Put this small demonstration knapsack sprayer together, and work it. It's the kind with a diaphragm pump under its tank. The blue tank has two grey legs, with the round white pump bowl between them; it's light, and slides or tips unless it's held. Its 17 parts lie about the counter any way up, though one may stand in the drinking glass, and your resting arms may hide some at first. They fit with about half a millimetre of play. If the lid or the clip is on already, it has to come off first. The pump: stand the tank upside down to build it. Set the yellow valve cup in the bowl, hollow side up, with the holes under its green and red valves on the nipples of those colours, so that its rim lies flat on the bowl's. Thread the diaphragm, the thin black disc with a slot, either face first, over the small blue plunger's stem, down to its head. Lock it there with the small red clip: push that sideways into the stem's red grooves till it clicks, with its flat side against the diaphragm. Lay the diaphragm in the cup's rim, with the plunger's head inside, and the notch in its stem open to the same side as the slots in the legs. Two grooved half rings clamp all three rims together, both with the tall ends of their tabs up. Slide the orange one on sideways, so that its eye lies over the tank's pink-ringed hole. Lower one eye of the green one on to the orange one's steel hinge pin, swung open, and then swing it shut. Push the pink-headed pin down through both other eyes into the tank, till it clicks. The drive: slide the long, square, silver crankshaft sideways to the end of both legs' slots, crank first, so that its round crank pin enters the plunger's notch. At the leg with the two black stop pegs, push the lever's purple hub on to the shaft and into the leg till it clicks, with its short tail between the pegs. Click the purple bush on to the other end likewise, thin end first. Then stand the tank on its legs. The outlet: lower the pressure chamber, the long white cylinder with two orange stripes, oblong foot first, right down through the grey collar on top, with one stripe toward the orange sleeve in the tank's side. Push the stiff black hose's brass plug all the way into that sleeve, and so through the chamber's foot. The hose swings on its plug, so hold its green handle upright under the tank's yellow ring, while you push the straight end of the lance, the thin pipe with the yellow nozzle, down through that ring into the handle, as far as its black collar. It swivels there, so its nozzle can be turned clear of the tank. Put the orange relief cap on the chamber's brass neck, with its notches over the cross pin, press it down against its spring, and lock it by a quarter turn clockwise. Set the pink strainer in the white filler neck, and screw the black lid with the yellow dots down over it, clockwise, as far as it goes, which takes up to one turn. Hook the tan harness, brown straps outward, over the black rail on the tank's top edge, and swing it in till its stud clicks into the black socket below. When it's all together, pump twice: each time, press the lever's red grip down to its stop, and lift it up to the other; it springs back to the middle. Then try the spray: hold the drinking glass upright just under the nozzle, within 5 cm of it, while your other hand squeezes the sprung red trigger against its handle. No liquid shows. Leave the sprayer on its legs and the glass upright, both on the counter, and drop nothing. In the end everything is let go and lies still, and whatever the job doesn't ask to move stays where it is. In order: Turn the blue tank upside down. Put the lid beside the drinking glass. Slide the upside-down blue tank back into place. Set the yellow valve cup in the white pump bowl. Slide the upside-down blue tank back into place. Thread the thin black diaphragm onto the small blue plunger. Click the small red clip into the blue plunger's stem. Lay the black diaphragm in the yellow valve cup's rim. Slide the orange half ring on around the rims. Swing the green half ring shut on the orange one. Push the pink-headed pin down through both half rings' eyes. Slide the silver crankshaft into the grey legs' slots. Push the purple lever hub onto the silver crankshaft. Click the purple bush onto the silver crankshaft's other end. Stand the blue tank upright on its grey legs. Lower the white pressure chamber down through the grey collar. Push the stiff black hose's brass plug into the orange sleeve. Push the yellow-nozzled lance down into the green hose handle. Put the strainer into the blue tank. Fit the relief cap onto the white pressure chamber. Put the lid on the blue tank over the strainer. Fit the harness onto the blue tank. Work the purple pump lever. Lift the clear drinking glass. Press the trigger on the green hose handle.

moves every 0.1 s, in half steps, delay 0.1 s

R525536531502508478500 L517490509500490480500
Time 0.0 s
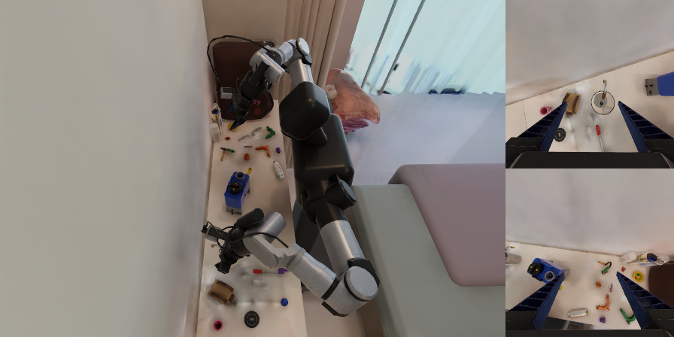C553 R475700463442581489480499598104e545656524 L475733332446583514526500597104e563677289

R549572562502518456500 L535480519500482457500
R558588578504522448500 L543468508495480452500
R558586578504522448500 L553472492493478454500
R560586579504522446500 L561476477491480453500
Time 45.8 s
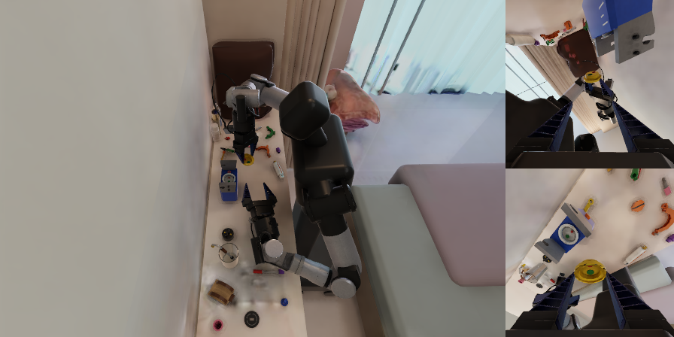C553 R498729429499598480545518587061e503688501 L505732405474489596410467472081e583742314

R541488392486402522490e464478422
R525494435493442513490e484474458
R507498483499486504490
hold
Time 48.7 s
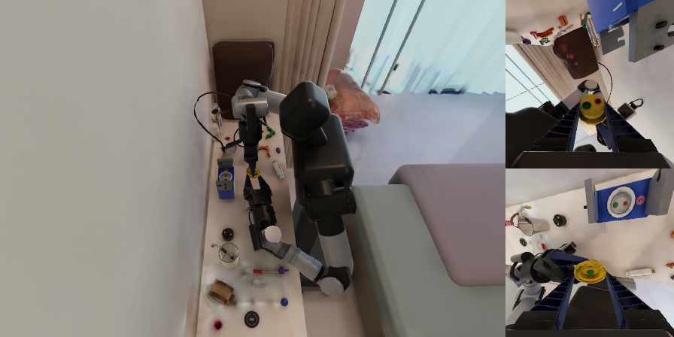C553 R503728415499596474503526596062e497687491 L502730417473489596410467471047e577746316

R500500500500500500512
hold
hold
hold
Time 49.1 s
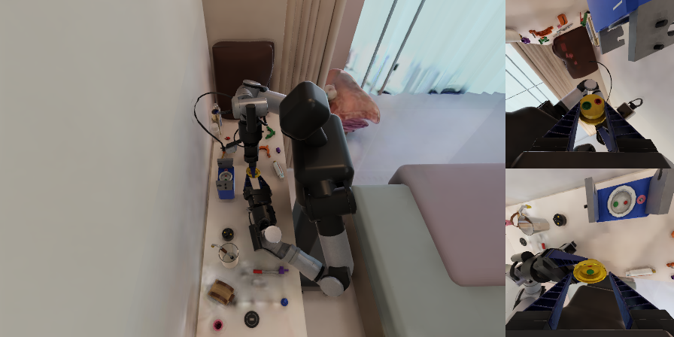C553 R504728415499596473503527596074e498685491 L502730417473489596410467471047e576745315

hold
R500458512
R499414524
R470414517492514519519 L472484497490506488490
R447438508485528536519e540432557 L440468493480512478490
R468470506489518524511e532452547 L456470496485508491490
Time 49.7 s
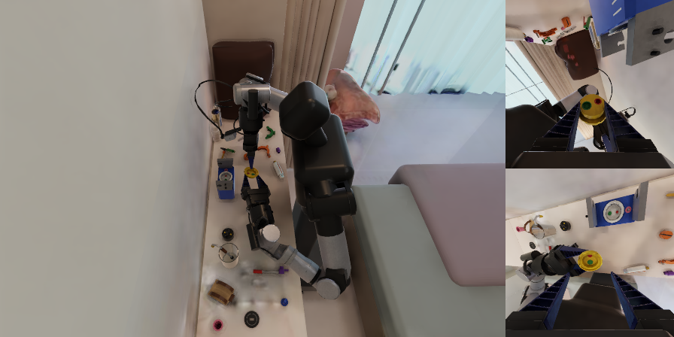C553 R499713418486594469509532594091e500678494 L497727416477498597406475477047e570743311

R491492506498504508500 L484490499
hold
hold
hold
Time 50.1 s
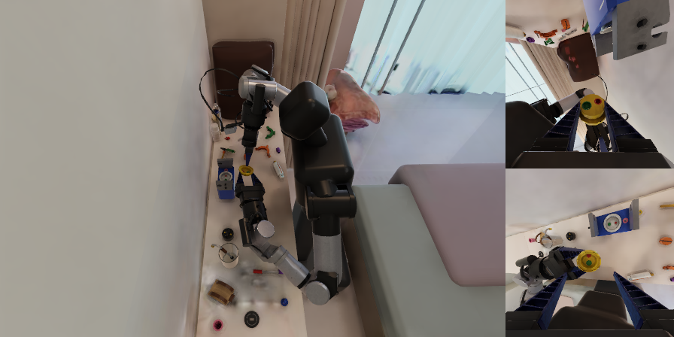C553 R498712419482593469509533594092e502674498 L495726416477500597406475478047e561739307

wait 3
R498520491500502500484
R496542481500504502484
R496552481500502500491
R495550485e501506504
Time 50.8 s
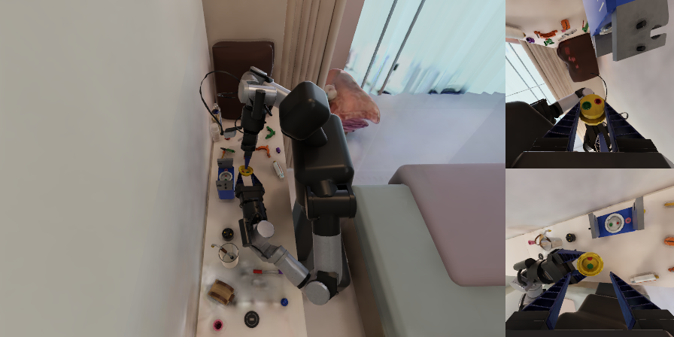C553 R496718416481593469511533594077e502675497 L495726416477500597406475478047e561739307

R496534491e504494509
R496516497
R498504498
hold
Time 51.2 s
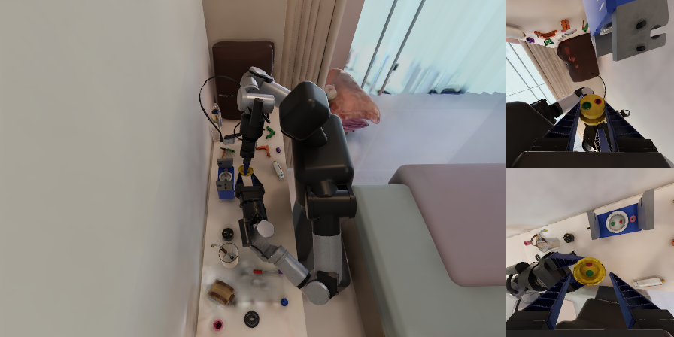C553 R496723415482593469511533594077e502676498 L495726416477500597406475478047e561739307

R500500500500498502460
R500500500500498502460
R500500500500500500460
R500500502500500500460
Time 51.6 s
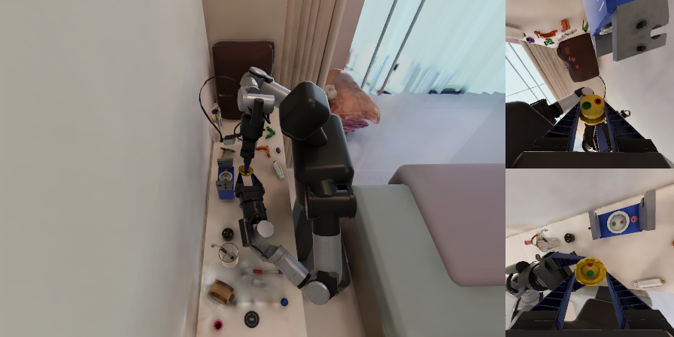C553 R496723414481593469510533594062e502676498 L495726416477500597406475478047e561739307

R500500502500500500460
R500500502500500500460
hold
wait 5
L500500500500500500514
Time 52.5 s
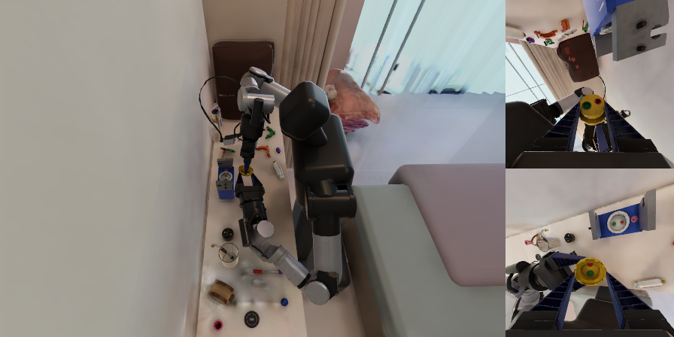C553 R496723414481593469510534594061e502676498 L495726416477500597406474478047e561739307

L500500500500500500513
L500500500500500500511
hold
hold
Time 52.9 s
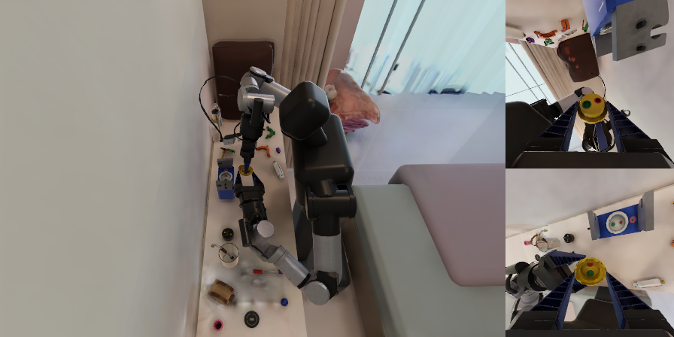C553 R496723415481593469510533594061e502676498 L495726416477500597406474478059e564739306

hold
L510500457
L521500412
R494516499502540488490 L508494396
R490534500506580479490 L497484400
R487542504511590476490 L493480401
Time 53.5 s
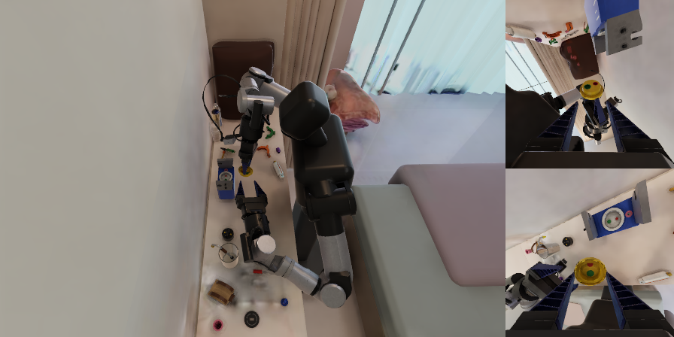C553 R495726414481595476540530587061e501675495 L497723397478499598406475479059e571735304

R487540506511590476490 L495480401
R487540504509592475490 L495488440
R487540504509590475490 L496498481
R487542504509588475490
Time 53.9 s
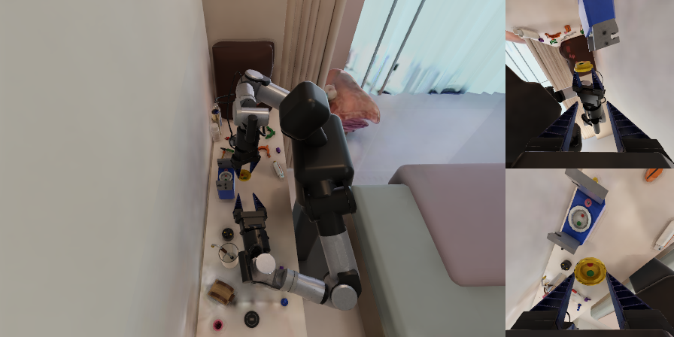C553 R493735415489599492590513542061e498675488 L496720385477500597406475478059e575731301

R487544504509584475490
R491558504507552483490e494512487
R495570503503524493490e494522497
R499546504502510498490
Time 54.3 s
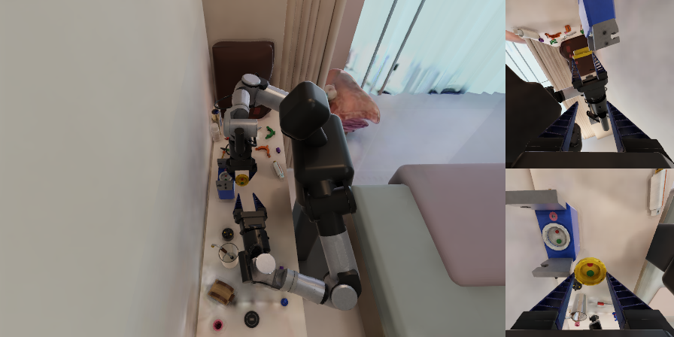C553 R491746415499600499600501503061e497677485 L496720385477500597406474478059e575731301

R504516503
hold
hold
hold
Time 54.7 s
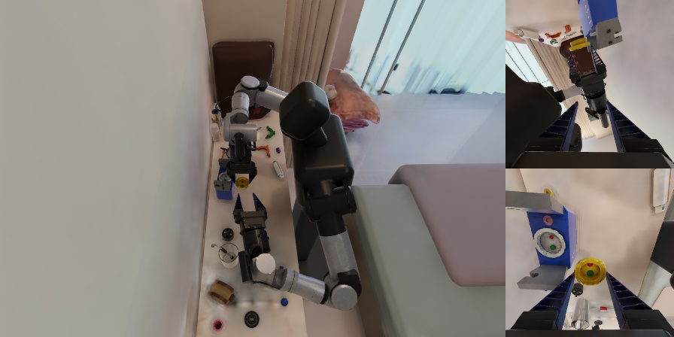C553 R491748415500600499600500502061e497677485 L496721385477500597406474478059e575728300

hold
R502468500 L503526452478500496500
R506436501 L506552403457500492500
R473436521500506502490 L503560378447498488507
R445458540499512504490 L505558379447498488507
R419480552500514502490 L505558379447498488508
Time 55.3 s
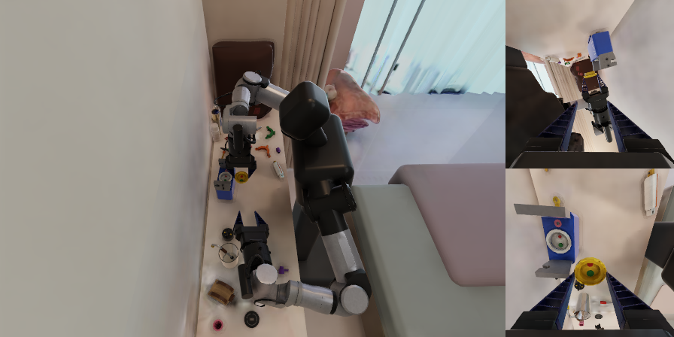C553 R487737419498600499600502498061e498674487 L498732363480534592404476488065e576715293

R407492551500512498490 L505558379447498488500
R421516542501510496490 L507558377447500488506
R444534528501508496490e499508504 L507556379447500488500
R475558514e499514504 L507556379447498490505
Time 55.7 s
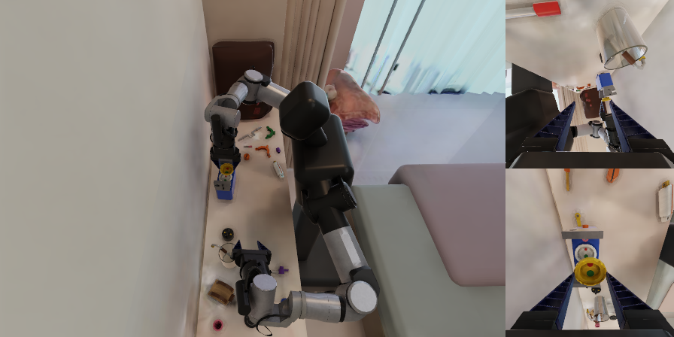C553 R472740427500600499600500493061e499676490 L500745338484568571402481496072e575701289

R491568506 L507556379449500490500
R501546504 L509556380449500488506
R504516503 L509556380447498488500
L509554381449500488506
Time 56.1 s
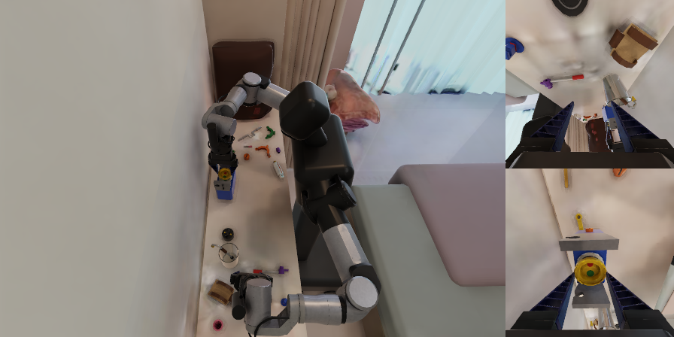C553 R471748428500600500600500492061e498678491 L502757313491591540401489502078e572691288

L508554383449500488500
L511556382447500488505
L511556382449500488500
L507534432471500492500e479470502
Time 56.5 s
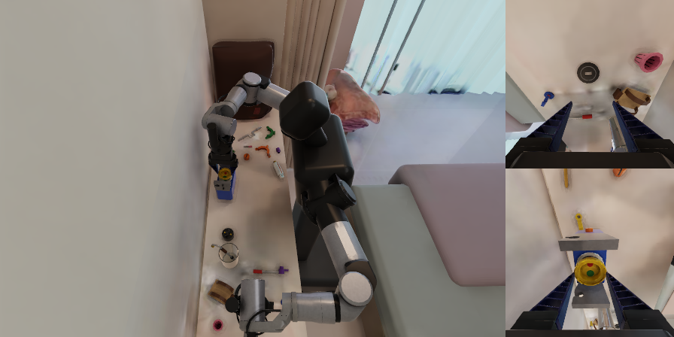C553 R471748428500600500600500492061e498678491 L503768288499600503400498505084e568685288

L505512483493498497500e492484500
hold
hold
hold
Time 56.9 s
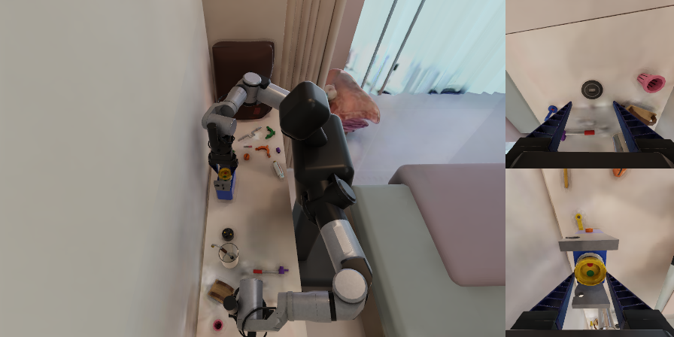C553 R471748428500600500600500492061e498678491 L504769285500600500400500504084e566682288

hold
R500506500502498498490
R500512498
R500510500
R500504502
R500506500
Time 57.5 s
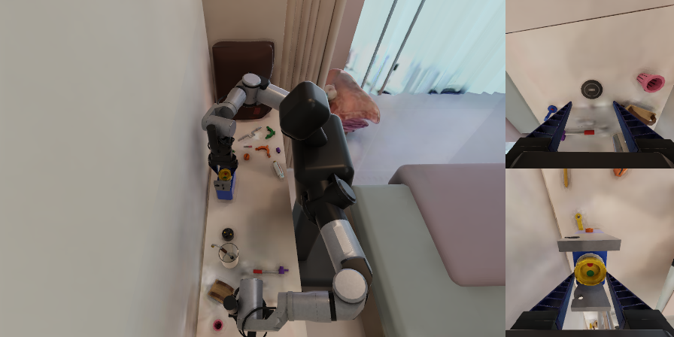C553 R471750428501600501600499493061e498679490 L504769285500600500400500504084e566682288

R500512500
R502516500
R502514500
R500512500
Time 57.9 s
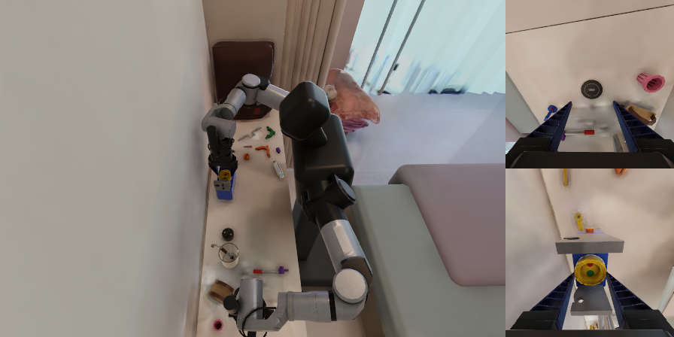C553 R471752428501600501600499493061e498680490 L504769285500600500400500504084e566682288

R500512500
R500508500
hold
hold
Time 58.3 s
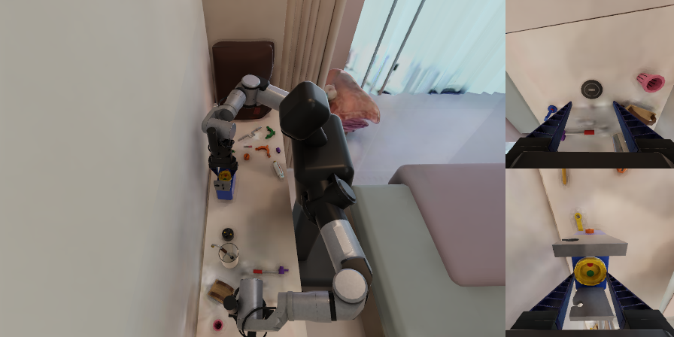C553 R471753428501600501600499493061e498681490 L504769285500600500400500504084e566682288

hold
R500500500500498498532
R500500500500498498532
R502500500500500500527
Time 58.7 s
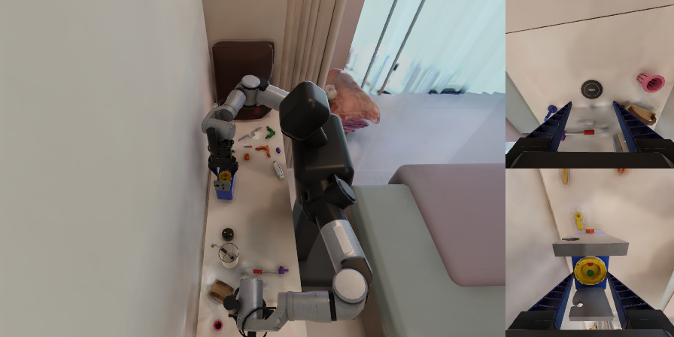C553 R470753428501600501600499494085e498681490 L504769285500600500400500504084e566682288

R502500500502500500507
hold
hold
hold
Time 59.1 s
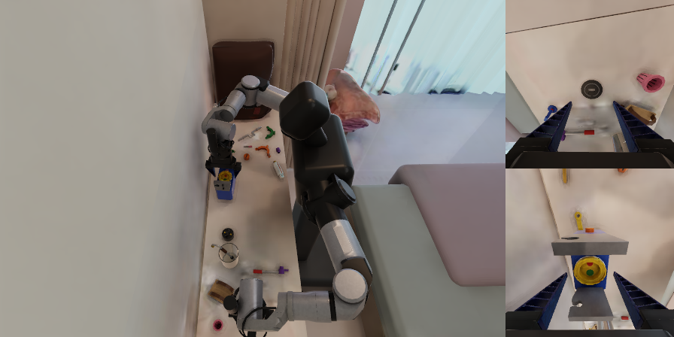C553 R471754427501600501600499494092e497681490 L504769285500600500400500504084e566682288

R501528504500502500500
R501558504498504502500
R506554503498502500495
R504530503500500500495
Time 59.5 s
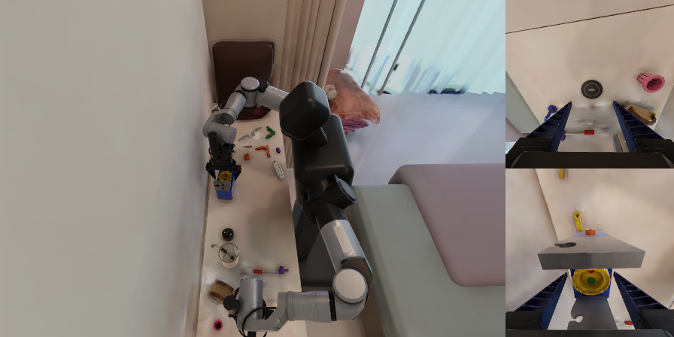C553 R471761428501600501600499492090e497684490 L504769285500600500400500504084e566682288

R500512498500500500460
R504506499500500500460
R502500498500500500460
R502500498500500500460
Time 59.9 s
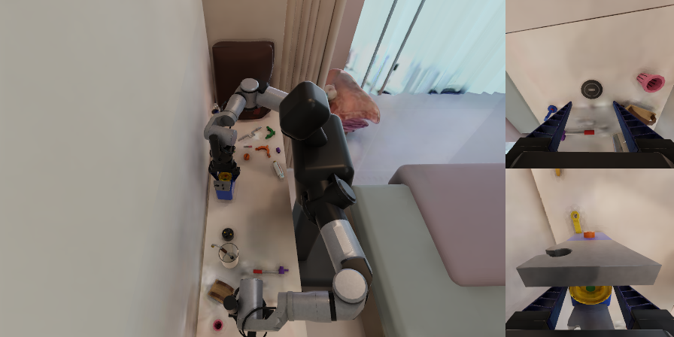C553 R471763428500600501600500492076e497685491 L504769285500600500400500504084e566682288

R500502500500500500460
R500502500
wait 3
R511496494500498500490
R521492488
R518492489
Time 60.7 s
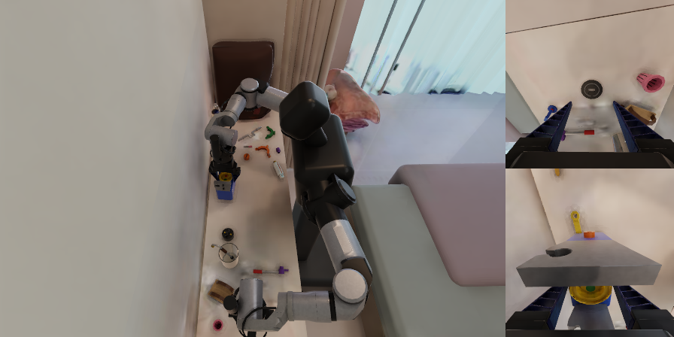C553 R473762427500600501600500492076e497685491 L504769285500600500400500504084e566682288

R514494489498496500490
R519494485
R526494481498496500490
R527494479
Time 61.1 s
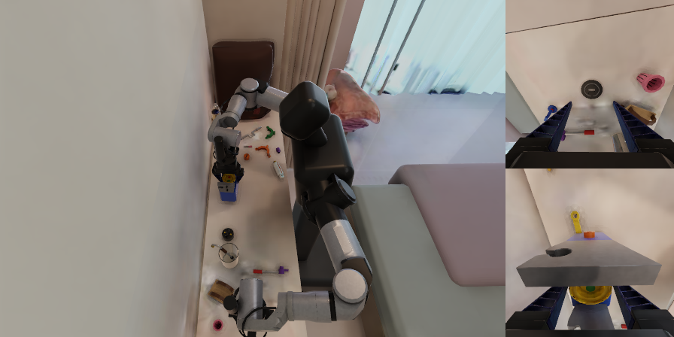C553 R477762425501600501600499495076e497685490 L504769285500600500400500504084e566682288

R519494483500496500490
R517494485
R519494485500496500490
R523496486
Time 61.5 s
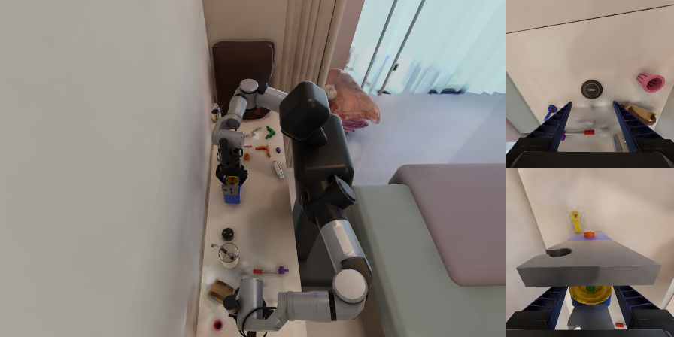C553 R481762422501600501600499497076e497684488 L504769285500600500400500504084e566682288

R521496486
R517496487500496502490
R512496490
R512496490e498508498
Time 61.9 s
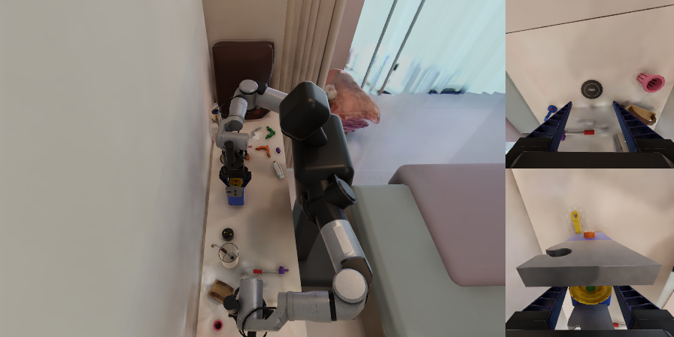C553 R484762420501600501600499499076e496685487 L504769285500600500400500504084e566682288

R512496490e499510496
R514496490498498500490
R512496492
R510496492
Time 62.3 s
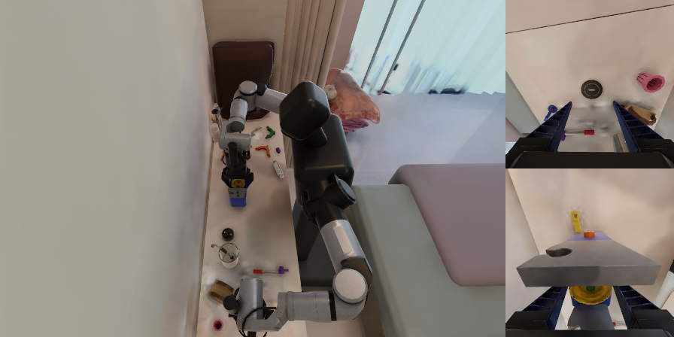C553 R487762418500600501600500500076e496686486 L504769285500600500400500504084e566682288

R508496491500498500490
R508494491
R507494493
R507496495
